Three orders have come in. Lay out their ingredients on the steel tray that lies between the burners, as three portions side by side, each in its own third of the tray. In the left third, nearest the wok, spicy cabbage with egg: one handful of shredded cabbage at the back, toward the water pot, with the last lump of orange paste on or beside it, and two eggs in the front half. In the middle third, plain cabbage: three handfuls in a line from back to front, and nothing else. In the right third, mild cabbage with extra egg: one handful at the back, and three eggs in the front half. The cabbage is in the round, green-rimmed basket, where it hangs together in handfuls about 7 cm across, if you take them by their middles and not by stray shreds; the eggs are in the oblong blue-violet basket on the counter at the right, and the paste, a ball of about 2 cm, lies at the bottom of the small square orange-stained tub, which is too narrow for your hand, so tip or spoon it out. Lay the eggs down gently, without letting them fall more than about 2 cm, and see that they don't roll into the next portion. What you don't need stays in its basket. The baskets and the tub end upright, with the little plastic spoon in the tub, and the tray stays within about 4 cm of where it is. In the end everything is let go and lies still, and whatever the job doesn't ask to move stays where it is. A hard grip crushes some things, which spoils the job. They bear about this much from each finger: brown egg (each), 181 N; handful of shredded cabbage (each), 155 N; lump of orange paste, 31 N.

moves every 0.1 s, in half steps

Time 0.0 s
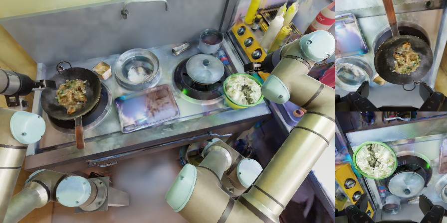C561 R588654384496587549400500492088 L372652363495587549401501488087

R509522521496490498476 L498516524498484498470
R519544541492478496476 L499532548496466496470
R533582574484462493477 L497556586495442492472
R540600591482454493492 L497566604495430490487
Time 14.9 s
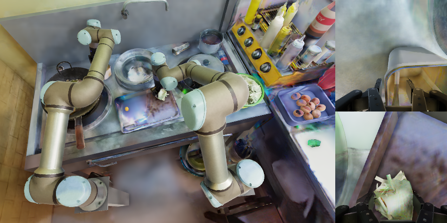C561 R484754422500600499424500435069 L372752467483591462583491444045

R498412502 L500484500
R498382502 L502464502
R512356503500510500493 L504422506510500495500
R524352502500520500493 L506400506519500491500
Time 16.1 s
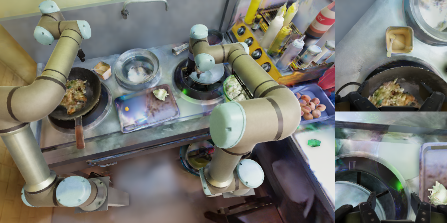C561 R534715421500600499404500474062 L362704449500600499582500443087

R657490494500532500500 L422454369
R657490496500532500500 L422454369
R657490494500534500500 L422454373
R659490496500534500500 L422454373
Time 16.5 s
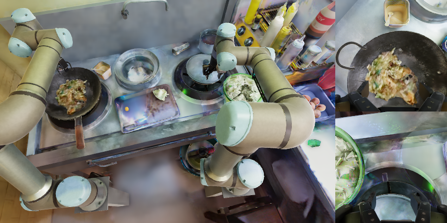C561 R562713420500600500400500494062 L348696425501600500583500444087

R657490494500534500500 L434462396
R655490496500532500500 L447468414
R627492494500526500500 L473482456
R600494496500520500500 L487490481
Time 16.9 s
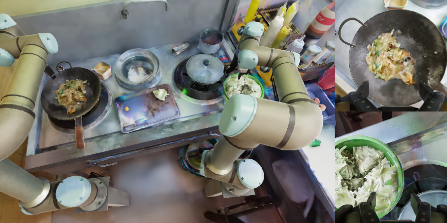C561 R588711419500600499401500512062 L340692411500600500583500444087

R552494499500512500500
R522496501
hold
hold
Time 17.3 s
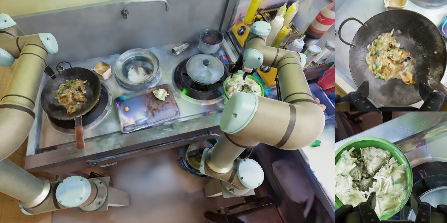C561 R592711419500600499401500516062 L340692411501600500583500444087

hold
hold
hold
hold
R497528492
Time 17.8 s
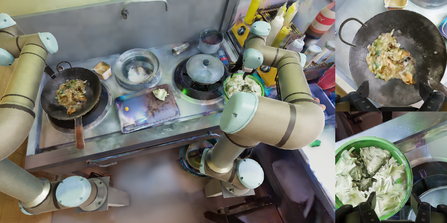C561 R592711419500600500401500516062 L340692411501600500583500444087

R493554484502498498500
R491584481
R493590486
R497574492
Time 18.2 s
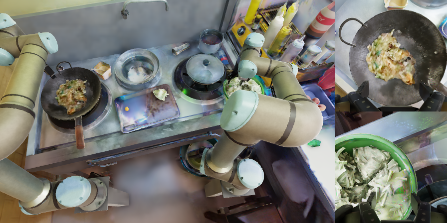C561 R591724417501600501401501515062 L340692411501600500583500444087

R498556494
R500538498
R498540498
R498538498
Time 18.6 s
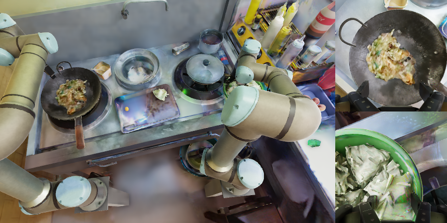C561 R591732416501600501401501515062 L340692411501600500583500444087

R500538498
R500524498500500500460
R500512498498500502460
R498502498498500502460
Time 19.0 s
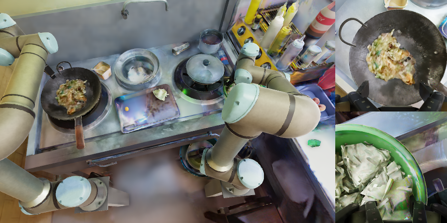C561 R591736416501600500401500515047 L340692411501600500583500444087

R498502500500500500460
R500502500500500500460
R500502498500500500460
R500500496498500500460
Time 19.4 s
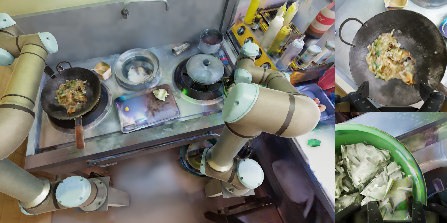C561 R591736416500600500401500515045 L340692411501600500583500444087

hold
R500478498
R500454498
R500418500
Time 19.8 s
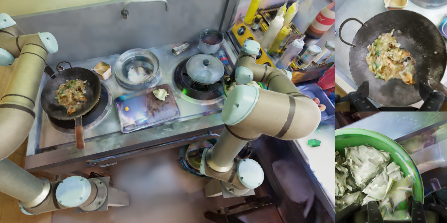C561 R591731416501600500401501515045 L340692411501600500583500444087

R500402502
R500406502
R500422500
R500458500
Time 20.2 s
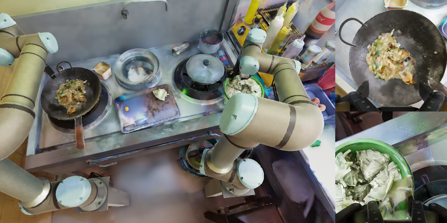C561 R591716416501600500401501515045 L340692411501600500583500444087

R500480500
hold
hold
R474500492
R447502485500498500490
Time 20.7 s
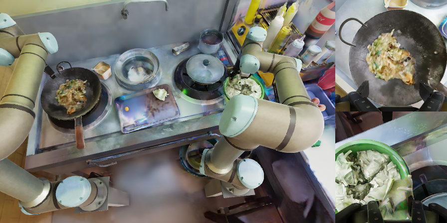C561 R589715415501600500401501515045 L340692411501600500583500444087

R402504472
R376504464500496500490
R356504457
R354506457500496500490
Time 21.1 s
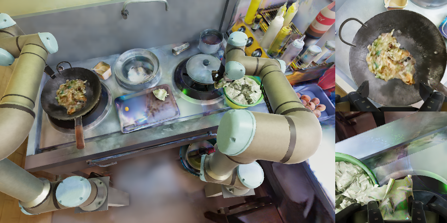C561 R566716409501600500401501513045 L340692411501600500583500444087

R352506457
R352506457500496500490
R353506455
R353506455500496500490
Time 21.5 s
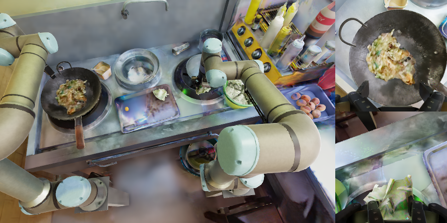C561 R540717401501600500401501511045 L340692411501600500583500444087

R352508457
R352506459500496500490
R352506459
R352506457500496500490
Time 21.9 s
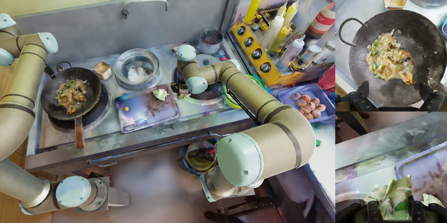C561 R513718393501600500400501510044 L340692411501600500583500444087

R352506457
R352508457500496500490
R352516459
R354526459500496500490
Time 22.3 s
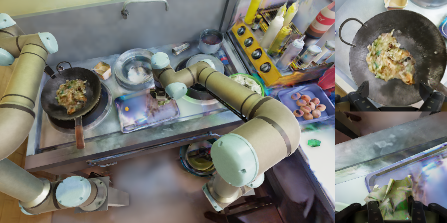C561 R486720386501600500400501508044 L340692411501600500583500444087

R364552461
R376572464500496502490
R421612477
R459632489
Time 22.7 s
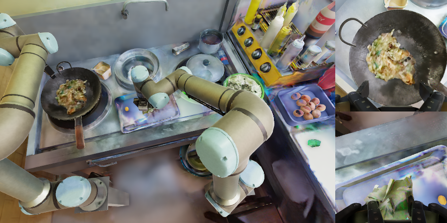C561 R467735380500600500400500506044 L340692411501600500583500444087

R494628498
R498606498
R500572498
R500554498
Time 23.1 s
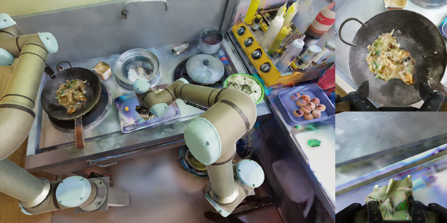C561 R466753380500600500400500506044 L340692411501600500583500444087

R500526498
R500512498
hold
hold
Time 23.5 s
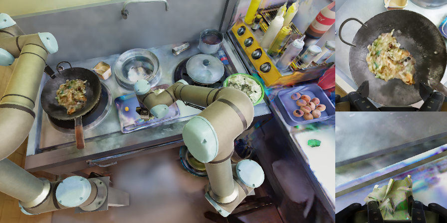C561 R466755380500600500400500506044 L340692411501600500583500444087

R500502498500500500516
R500502498500500500516
R500502498500500500516
R500500500500500498513
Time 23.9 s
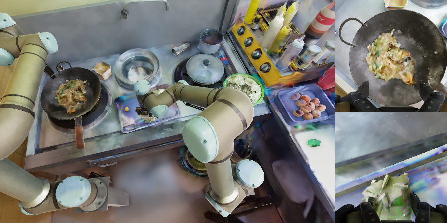C561 R466755380500600500400500506060 L340692411501600500583500444087

R500482500
R500464500
R500422502
R500394502
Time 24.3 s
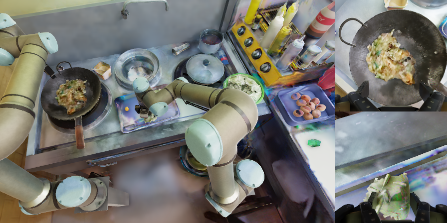C561 R466747380501600500400501506060 L340692411501600500583500444087

R508364506500506502500
R516356507500514502500
R557374522500522502500
R592400534502526500500
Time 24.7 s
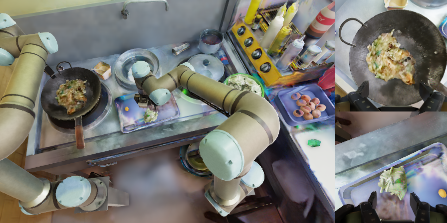C561 R472724382500600500401501515060 L340692411501600500583500444087

R629438548502528500500
R637456549500528500500
R645476551500528500500
R643484549500528500500
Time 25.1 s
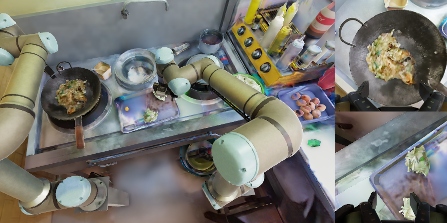C561 R497716391501600500405501532060 L340692411501600500583500444087

R645490549500528500500
R645490551500526500500
R645492551500526500500
R643492551500528500500
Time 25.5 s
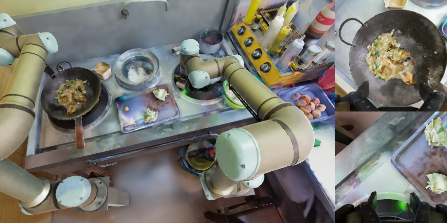C561 R523715400501600500412501547060 L340692411501600500583500444087

R645492549500528500500
R645492549500528500500
R645492549500526500500
R645492549500528500500
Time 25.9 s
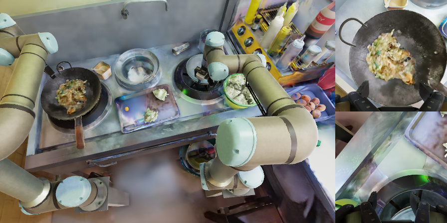C561 R549714409500600499422501562060 L340692411501600500583500444087

R645490551502528500500
R645492551502528500500
R645492553500526500500
R645492553500528500500
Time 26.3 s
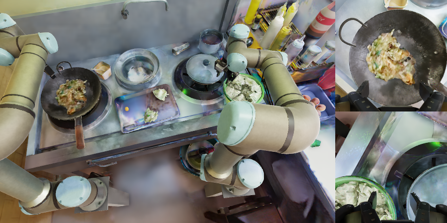C561 R575712418500600499434501575060 L340692411501600500583500444087

R641492551500528500500
R639494549500528500500
R614494539500520500500
R590496532500516500500
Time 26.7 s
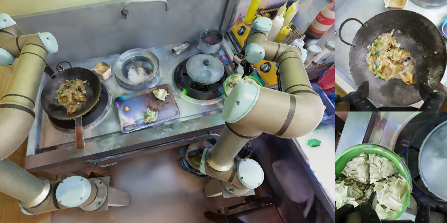C561 R598711426500600499446501584060 L340692411501600500583500444087

R545496517500508500500
R522498507
hold
hold
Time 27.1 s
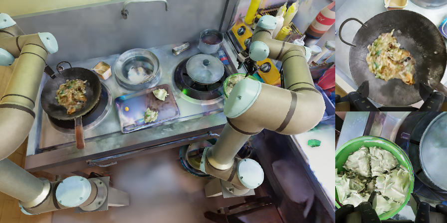C561 R602711428500600499448501585060 L340692411501600500583500444087

hold
R494526498502504500506
R486552495502506500506
R484580493502508500506
R488588495500508500500
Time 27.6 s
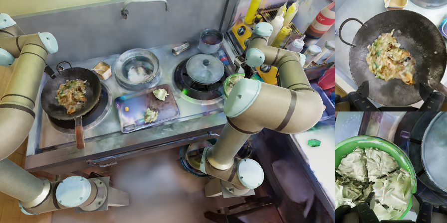C561 R601721427500600500451500587066 L340692411501600500583500444087

R494574498500506500500
R496554500
R500538500
R500538500
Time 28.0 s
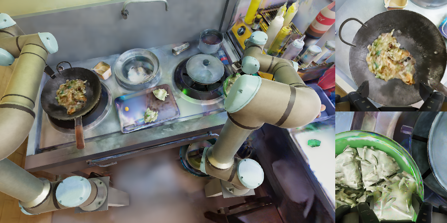C561 R600730427500600500453500588066 L340692411501600500583500444087

R500536500
R500536500
R500524500500500500460
R500512500500500500460
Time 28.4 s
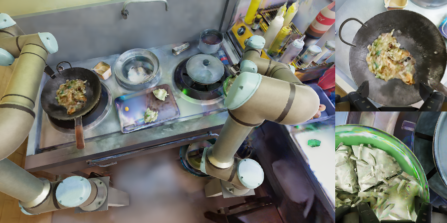C561 R600736427500600500453500588059 L340692411501600500583500444087

R500502498500500500460
R498502498500500500460
R498502498500500500460
R500500500500500500460
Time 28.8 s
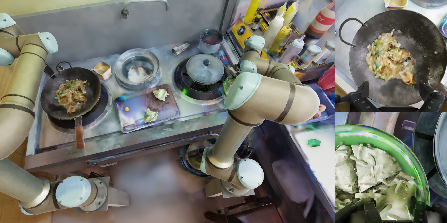C561 R600736427500600501453500588052 L340692411501600500583500444087

R500500498500500500460
hold
R500478500
R500454500
R500418502
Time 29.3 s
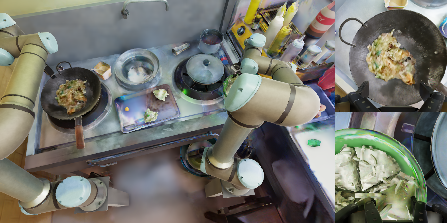C561 R600731427500600500453500588052 L340692411501600500583500444087

R500400502
R500404502
R500422502500500500460
R500458502500500500460
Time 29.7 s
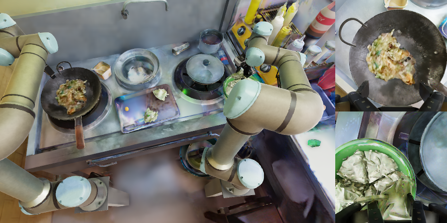C561 R600716427500600500453500588045 L340692411501600500583500444087

R500480502500500500460
R500496502502500500460
R500496502502500500460
hold
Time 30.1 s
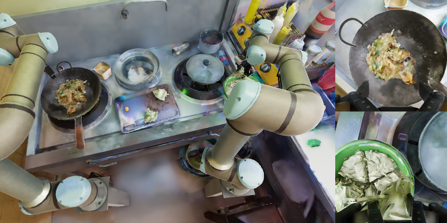C561 R600715427500600500453500588045 L340692411501600500583500444087

hold
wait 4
R472502494500494500490
R445504488500488500490
R397504477500480500490
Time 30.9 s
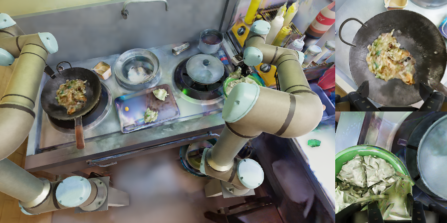C561 R594715426500600501449500586045 L340692411501600500583500444087

R375504474500474500490
R354506469500470500490
R352506471500470500490
R348506468500470500490
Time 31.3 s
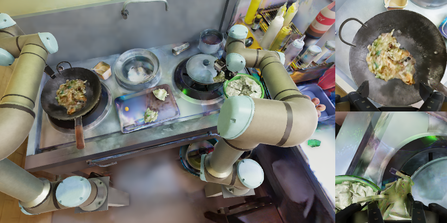C561 R568716421500600501434500575045 L340692411501600500583500444087

R348506470500470500490
R348506468500468500490
R350506468500468500490
R348508468498468500490
